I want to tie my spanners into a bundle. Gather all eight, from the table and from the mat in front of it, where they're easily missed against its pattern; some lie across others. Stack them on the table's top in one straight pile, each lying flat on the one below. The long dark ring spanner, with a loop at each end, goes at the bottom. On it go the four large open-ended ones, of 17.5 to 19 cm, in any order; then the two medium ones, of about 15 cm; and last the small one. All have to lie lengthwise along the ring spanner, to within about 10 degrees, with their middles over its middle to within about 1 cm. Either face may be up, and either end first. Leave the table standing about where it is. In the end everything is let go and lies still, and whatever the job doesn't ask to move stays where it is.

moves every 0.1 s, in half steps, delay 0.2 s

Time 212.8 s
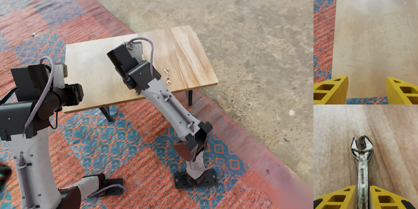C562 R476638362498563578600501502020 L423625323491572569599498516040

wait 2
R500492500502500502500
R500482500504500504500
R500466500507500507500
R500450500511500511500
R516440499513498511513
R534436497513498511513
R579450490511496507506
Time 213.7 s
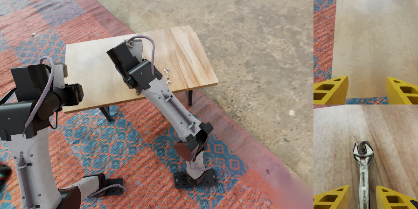C562 R476634363496560580600504502030 L423625323491572569599498516040

R619468488508494503500
R638502481502492494500
R624528480501490490500
R586554481495486488500
R559566485491486487500
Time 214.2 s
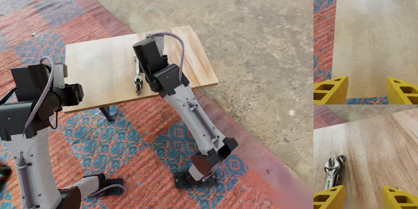C562 R495626362494552585599511500039 L423625323491572569599498516040

R529562488489486489500
R513556491487488491500
R502534494491490493500
R502520496494492496500
R504512496496494498500
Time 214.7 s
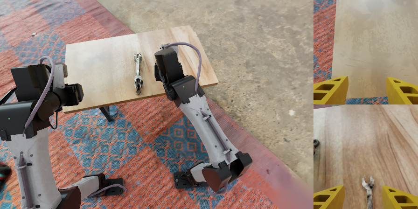C562 R505635359494556583600506504039 L423625323491572569599498516040

R506512496496496498500
R506512498
R506512496
R506512496
R506512496
R506512496
R506512496
R504508498
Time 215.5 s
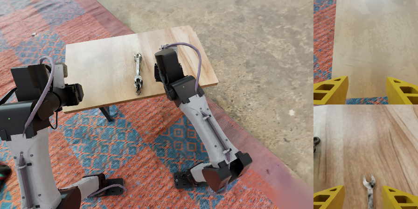C562 R505636359493557582600506505039 L423625323491572569599498516040

R502504498
hold
hold
hold
hold
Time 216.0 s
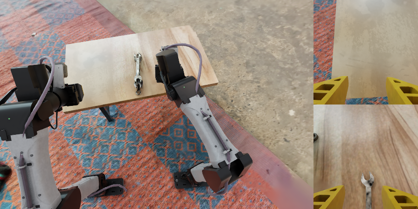C562 R506637359492558581600505506039 L423625323491572569599498516040

R502506500
R502512500498500498500
R502514500
R502514500496500498500
R504514498
R504514498496500498500
R502518498
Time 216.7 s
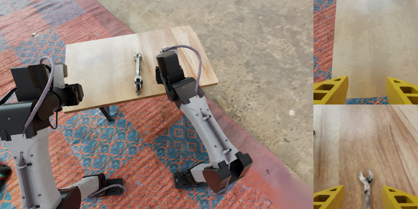C562 R506640359493559580600504506039 L423625323491572569599498516040

R502516498496500498500
R502516498
R502514500496500498500
R502516500
R502514500496500498500
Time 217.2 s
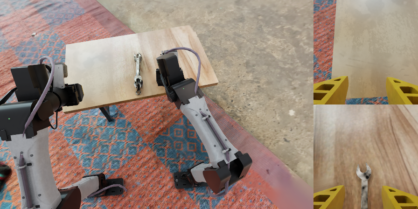C562 R507643358494561579600502506039 L423625323491572569599498516040

R500518498494500498500
R500518498
R500520498494500498500
R500522498494500498500
R500518498494500498500
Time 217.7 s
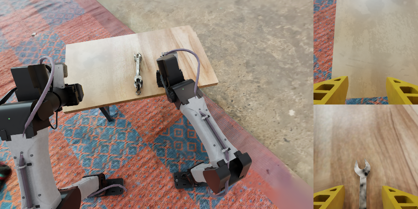C562 R507646357494563577600501506039 L423625323491572569599498516040

R500518498
R500518498494500498500
R502526496492500497500
R502526498492500497500
R502530496492500495500
R502536496490500495500
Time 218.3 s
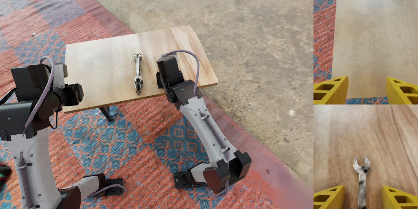C562 R507647357494564577600501506039 L423625323491572569599498516040

R500500500500500500500
hold
hold
hold
R500502500500500500461
R500502500500500500461
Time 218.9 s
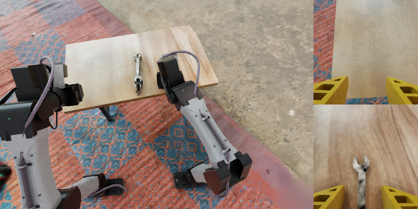C562 R507647357494563577600501506039 L423625323491572569599498516040

R500502500500500500486
R500502500500500500492
R500502500500500500492
R500502500500500500492
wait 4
R500492502
R500482504504500502492
R498464506508500505492
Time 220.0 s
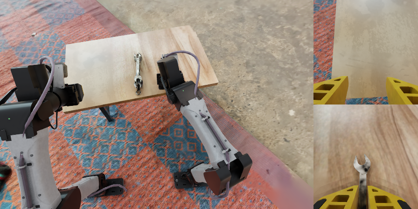C562 R507647357494563577600502507008 L423625323491572569599498516040

R497450508512500505492
R489424515515502507492
R482400521517506509492
R457398539513512511492
R438414551507520509492
R417438553505524510492
R416452549507526511492
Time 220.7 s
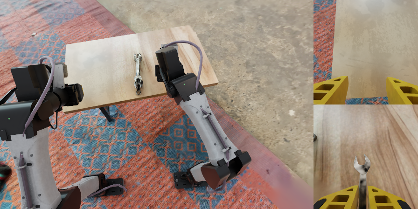C562 R504635360494560580600504505008 L423625323491572569599498516040

R425474530505524506492
R434490517506518502492
R452496504504512502492
R464494497506508502492
R480486498508508503492
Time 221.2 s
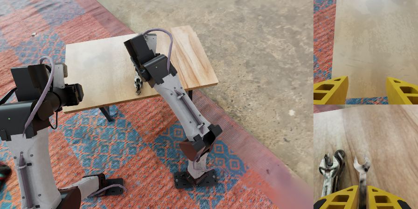C562 R487633367499562578600503498008 L423625323491572569599498516040

R490482501508506503492
R494482504508506503492
R496482504506506502492
R496482504506506502492
R494482505506506502492
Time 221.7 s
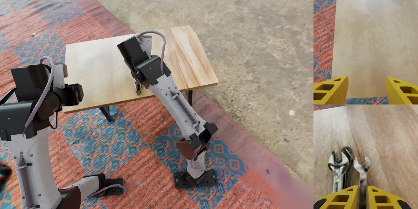C562 R484634366500562578600503497008 L423625323491572569599498516040

R494484505506506502492
R494488505506506502492
R494488504506506502492
R494488504506504502492
R494488504506504502492
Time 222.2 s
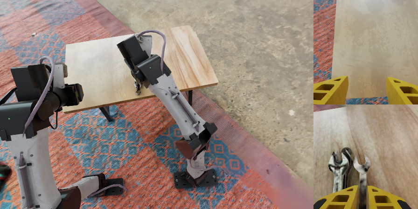C562 R484633366500562578600503497008 L423625323491572569599498516040

R494488504506504502492
R494488504506504502492
R494488504506504502492
R494488504506504502492
R494488504506504502492
R494488504506504502492
R496490504
R498492504
R498494504
R498494504
R498494504
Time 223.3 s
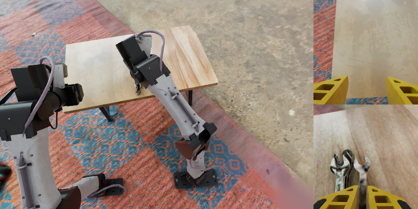C562 R484632366501561579600504496008 L423625323491572569599498516040

R498494504
R498496502
R498496504
R498496502
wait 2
R487498493500498500492
R473500486500494500492
R464504479498490500492
R464506477498488498492
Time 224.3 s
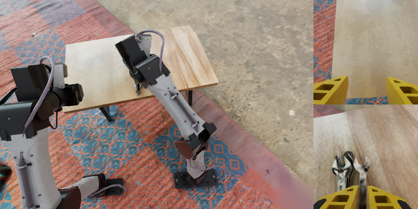C562 R483632366501560580600505496008 L423625323491572569599498516040

R471506482498490498492
R479508484498492498492
R489508489
R495508494
R500510496
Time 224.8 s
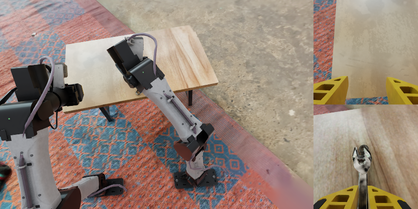C562 R476631362496560580600505502008 L423625323491572569599498516040

R500508496
R500510496
R500510496
R500510496
R500510496
R500510496
R500508496
R500504496
R500498496
R502496496
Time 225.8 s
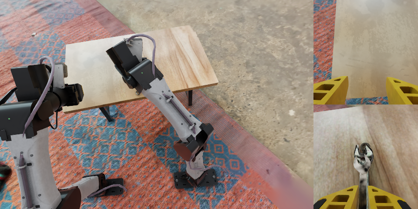C562 R476633362496560580600504502008 L423625323491572569599498516040

R502496496
R502496496
R502494498
R502492498
R502492498
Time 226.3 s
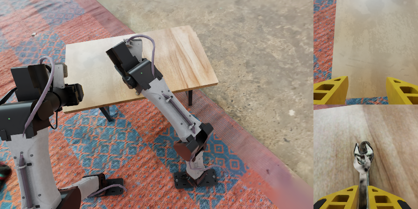C562 R476634362496561579600503502008 L423625323491572569599498516040

R502492496
R502492496
R502492496
R502492498
R502492498
R502492496
R502492496
R502498498
R502504498498500500492
R504506496
R504504496496500498492
R504510496
R502510496496500498492
R502514498496500496492
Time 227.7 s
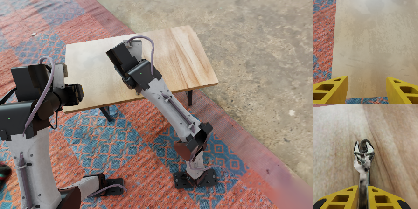C562 R476635362497562579600502502008 L423625323491572569599498516040

R502512498
R500516498
R502514498496500496492
R500500500500500500492
hold
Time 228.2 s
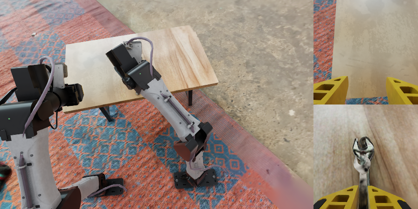C562 R475637362497562578600501502008 L423625323491572569599498516040

hold
hold
R500502500500500500516
R500500500500500500516
R500502500500500500512
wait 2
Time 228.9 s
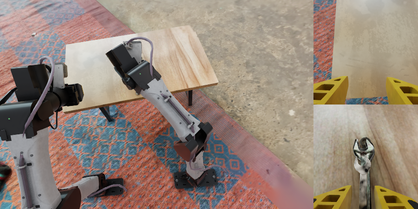C562 R475637362497562578600502502023 L423625323491572569599498516040

R502504498
R502492498500500500500
R502480498504500504500
R500462500507500507500
R500446500511500511500
R515430487513500513537
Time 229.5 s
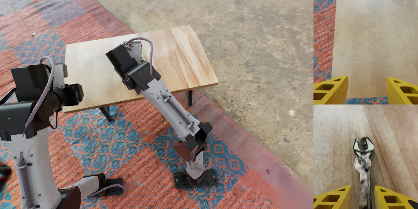C562 R475637362497562578600502502023 L423625323491572569599498516040

R530430474511500509537
R567434441506500504516
R599436412500500500500
R615454399496500496500
R608472404494498496500
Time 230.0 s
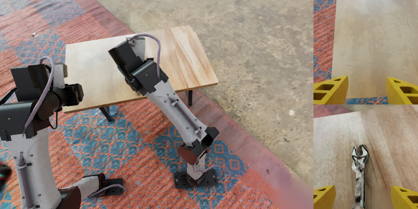C562 R480627357495558581600506502060 L423625323491572569599498516040

R590498425493498493500
R575510440491498491500
R550514458491498493500
R536512471492498495500
R521512486494498496500
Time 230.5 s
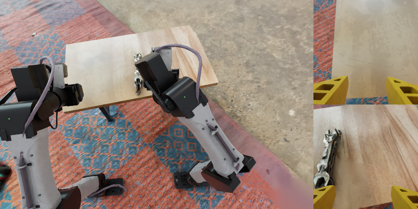C562 R500621338496560580600504502060 L423625323491572569599498516040

R513512493494498496500
R506512496494498498500
R506510498494500498500
R506510498494500498500
R506508498
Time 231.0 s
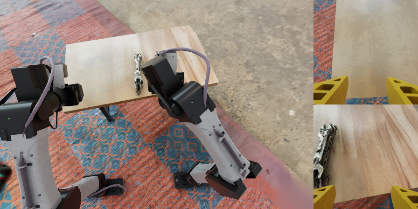C562 R503621336496560580600503503060 L423625323491572569599498516040

R506506500
R506506500
R506506500
R506506500
R506506500
R506506500
R506506500
R502504500
hold
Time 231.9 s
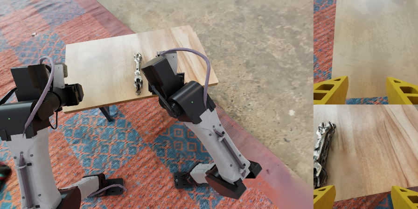C562 R503622336497561579600502502060 L423625323491572569599498516040

hold
hold
hold
hold
hold
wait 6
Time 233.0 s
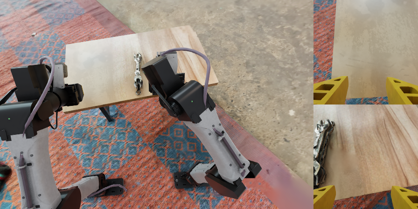C562 R504622335497562578600502503060 L423625323491572569599498516040

hold
hold
hold
hold
hold
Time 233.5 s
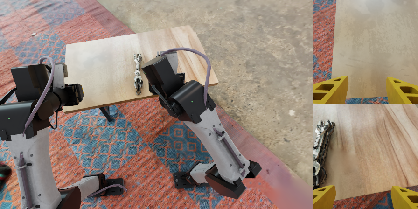C562 R504622335497562578600502503060 L423625323491572569599498516040

done
